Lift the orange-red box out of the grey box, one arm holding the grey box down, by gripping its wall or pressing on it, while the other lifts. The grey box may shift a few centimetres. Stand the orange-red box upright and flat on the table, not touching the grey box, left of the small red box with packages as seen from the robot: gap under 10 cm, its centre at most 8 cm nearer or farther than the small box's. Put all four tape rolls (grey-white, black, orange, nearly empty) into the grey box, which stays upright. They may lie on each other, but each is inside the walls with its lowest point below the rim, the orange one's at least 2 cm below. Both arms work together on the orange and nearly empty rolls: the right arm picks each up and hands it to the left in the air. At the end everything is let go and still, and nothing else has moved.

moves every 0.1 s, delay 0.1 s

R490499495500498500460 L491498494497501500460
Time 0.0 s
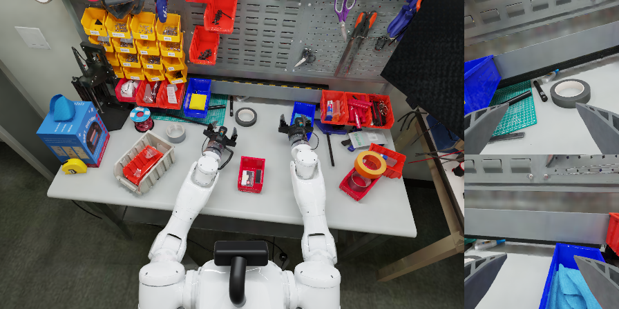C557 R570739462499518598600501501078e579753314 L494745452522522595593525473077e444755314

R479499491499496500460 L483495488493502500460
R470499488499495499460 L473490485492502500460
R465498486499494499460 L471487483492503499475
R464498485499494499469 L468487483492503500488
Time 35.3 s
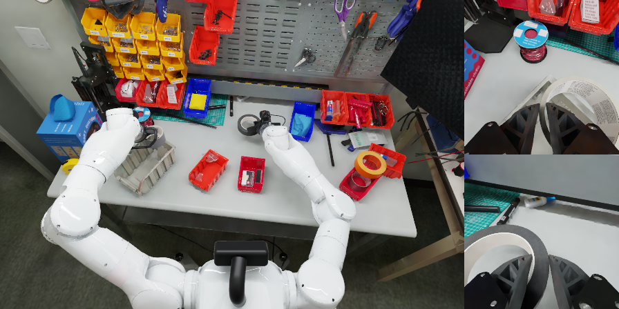C557 R532752462486559579598499518018e586717336 L409730422489585552598500521008e406656305

L494496491501497499493
L495496492501497499493
L495496492500496499493
L496496492500497499493
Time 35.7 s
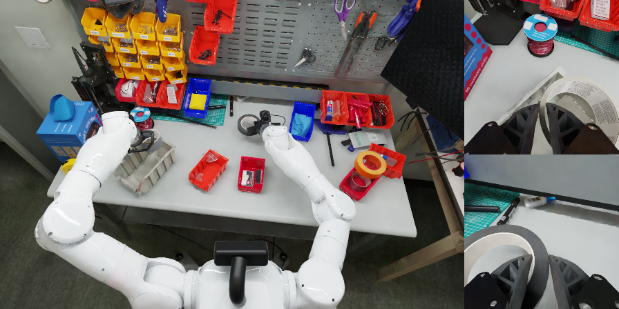C557 R532752462486559579598499518018e586717336 L406730417487586550597499526008e404656302

L496496494501497499493
L497496495
L497496495501498499493e501495495
L497497495500498499493e502495495
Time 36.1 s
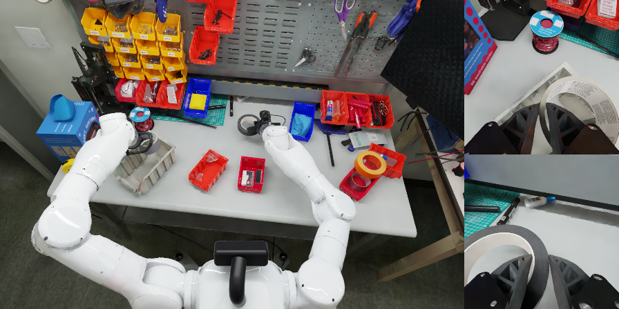C557 R532752462486559579598499518018e586717336 L405730414487586549596498529008e404656299

L496496495500498500493
L498496498
L500496500
L500497501
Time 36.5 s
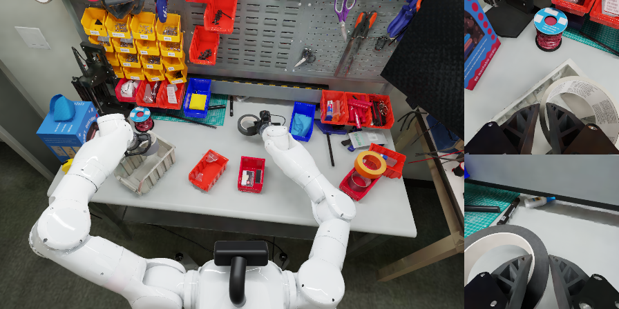C557 R532752462486559579598499518018e586717336 L404730412486587548595498531008e404654298

L500497501
L499497502
L499497502
L500498501
L500498501
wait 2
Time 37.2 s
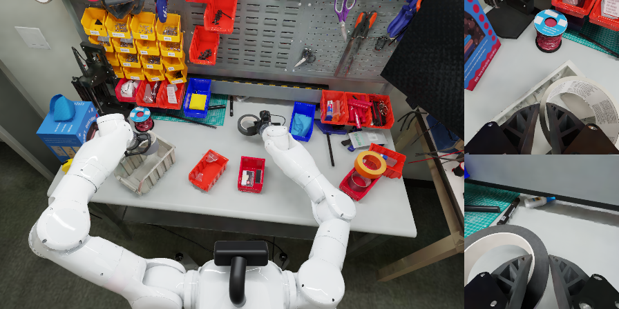C557 R532752462486559579598499518018e586717336 L404729413486586548595498531008e404655298

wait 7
R500492495500499500490 L501511497500495498493
R500484490500498500490 L502522495499491497493
R501480481501495500490 L502533493498492498493
R500481474502493500490 L502535494498494499493
R500486470502492500490 L501535495498497499493e490517506
